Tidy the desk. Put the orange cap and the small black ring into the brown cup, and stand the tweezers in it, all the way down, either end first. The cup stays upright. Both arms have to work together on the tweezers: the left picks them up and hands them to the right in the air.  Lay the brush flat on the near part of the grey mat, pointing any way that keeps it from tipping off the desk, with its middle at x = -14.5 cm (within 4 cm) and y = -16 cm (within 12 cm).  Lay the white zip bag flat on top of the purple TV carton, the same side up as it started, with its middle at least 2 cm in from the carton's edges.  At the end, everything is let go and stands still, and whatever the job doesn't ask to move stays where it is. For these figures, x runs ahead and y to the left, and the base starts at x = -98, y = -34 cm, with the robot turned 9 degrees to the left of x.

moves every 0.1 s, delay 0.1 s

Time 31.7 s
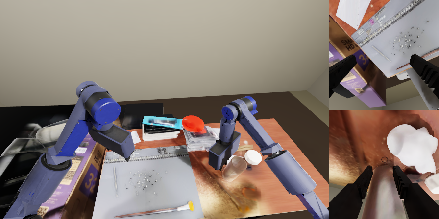C546 R567656315515597480576501565023e606605261 L460626314500600500588500453082e422608259

R500500500500500500486
hold
hold
R502508500e501502498
R506523499e503507494
R507525498e503508493
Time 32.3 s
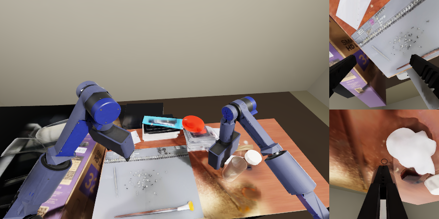C546 R566658316515597481576501565000e606605261 L460626314500600500588500453082e422608259

R504513498e501504496
R501503500
hold
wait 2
R496500500500498499500
R492500501500496499500
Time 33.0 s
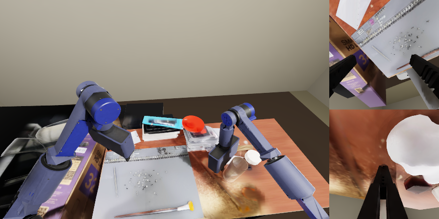C546 R568663315515597481576501565000e606607259 L460626314500600500588500453082e422608259

R492500501500496499500
R492500500500496500500
R492500500500496500500
R493500501500496500500
R495499500
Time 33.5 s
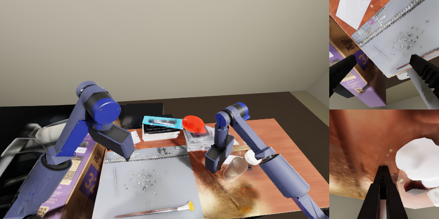C546 R564663315518597482571500570000e603606260 L460626314500600500588500453082e422608259

R496500500500498500500
R495500500
R495500500500498500500e501495504
R495500500500497500500e502495504
R496500500
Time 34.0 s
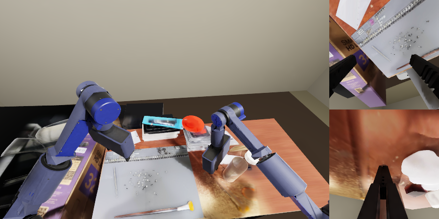C546 R561663316518597483568500574000e603605261 L460626314500600500588500453082e422608259

R497496501504499505500
R498492501508499510500
R500493501510500512500
R499495502511500513500
R500498501506500507500
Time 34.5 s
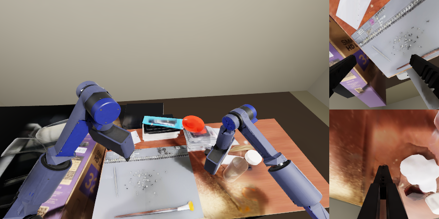C546 R559660317504600496566500575000e610609257 L460626314500600500588500453082e422608259

hold
hold
hold
hold
R500500500500500500524
R500500500500500500524
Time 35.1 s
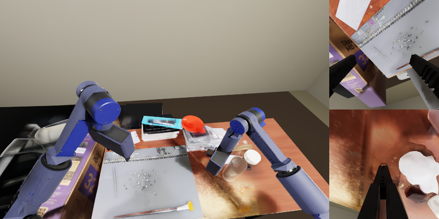C546 R560660316501600499566500575004e613611254 L460626314500600500588500453082e422608259

R500500500500500500516
hold
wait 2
R500504501e500502498
R500513502e500504496
R501515502500500501500e500504495
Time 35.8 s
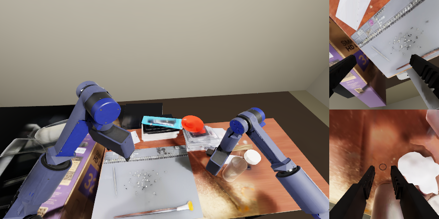C546 R560661317501600499567500575024e613611253 L460626314500600500588500453082e422608259

R501508501e501503497
R500502500
hold
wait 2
R500500500500500500495
R500500500500500500495
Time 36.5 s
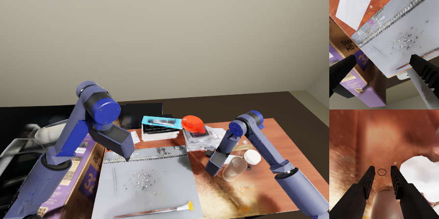C546 R560664317500600499566500575023e613612253 L460626314500600500588500453082e422608259

R500500500500500500491
R500500500500500500491
R500500500500500500492
R500500500500500500494
R500500500500500500495
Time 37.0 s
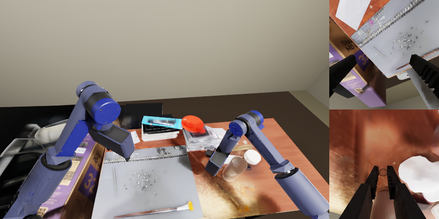C546 R560664318500600500567500575013e613612253 L460626314500600500588500453082e422608259

R500500500500500500495
R498474503500496502495e501493508
R494418507502487507506e504477524
R496378506504480509500e505463535
R501400499504483506500e504468529
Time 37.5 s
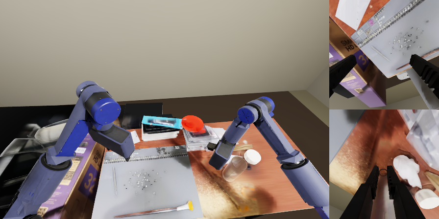C546 R558642318493600500556504583012e614607257 L460626314500600500588500453082e422608259

R501456499503493502500e502485512
R501492500
hold
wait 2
R504502498500498502500e505503497
R512506493500492505500e515510489
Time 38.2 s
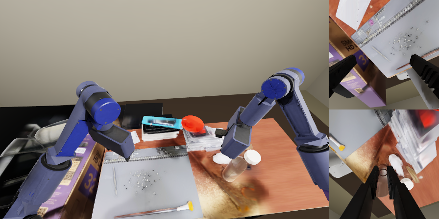C546 R558624318489599502546503589012e616601263 L460626314500600500588500453082e422608259

R522509486501485507500e526516480
R529510481503482508500e534519473
R531510480504482508500e535518470
R527508481504484506500e530514474
R518504487503490503500e519507483
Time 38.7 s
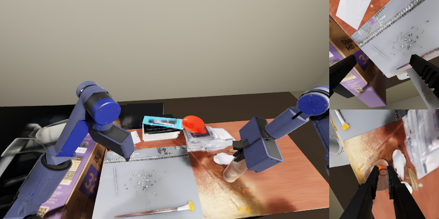C546 R570628310476597502517502598012e628608253 L460626314500600500588500453082e422608259

R507502495501497501500e508502493
hold
hold
hold
hold
R500500500500500500520
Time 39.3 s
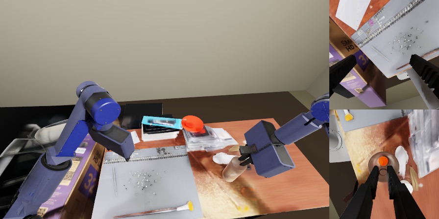C546 R573629308474596502512501599012e633610249 L460626314500600500588500453082e422608259

R500500500500500500520
R500500500500500500511
Re507495501
Re507495501
hold
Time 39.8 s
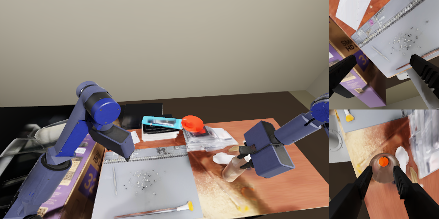C546 R573629307473596502512501599032e634609249 L460626314500600500588500453082e422608259

hold
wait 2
L501503504500502500500e499499502
L502510515500507500500e496495506
L501518528500513500500e493491511
L498523538500516500500e491487515
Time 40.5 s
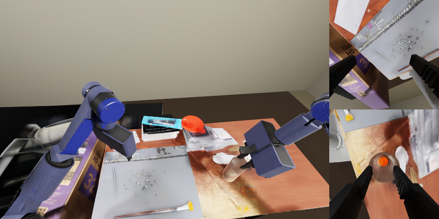C546 R573629307474596502511501599032e635609249 L462630318500600499584500446082e421607261

L494527543500517500500e489484517
L490528544500516500500e489482518
L486525540500513500500e490483516
L485519531500510500500e492486512
L489512519501506500500e495492507
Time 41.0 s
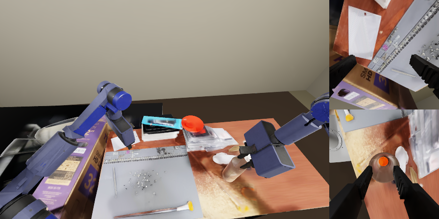C546 R573629307474596502511501599032e635609249 L458643339500600499565499424082e416600269

L496504508e498497503
hold
hold
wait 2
L501504503499503500500e501497502
L501512510499508500500e502493505
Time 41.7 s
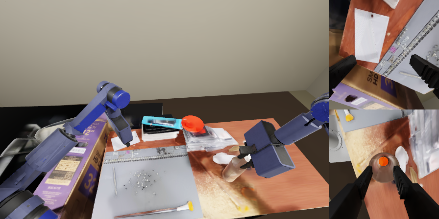C546 R573629307474596502511501599032e635609249 L456646343500600500562500421082e415597270

L500520517500513500500e503489507
L497524521501516500500e503487508
L495521520501514500500e504487508
L495513513500508500500e503491506
L498504505e502495503
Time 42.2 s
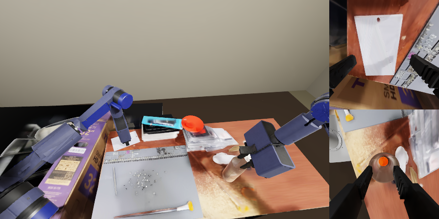C546 R573629307474596502511501599032e635609249 L454657352500600500541500409082e416593274

hold
hold
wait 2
L499509500e501502499
L496524500e502505496
L495527500e502505496
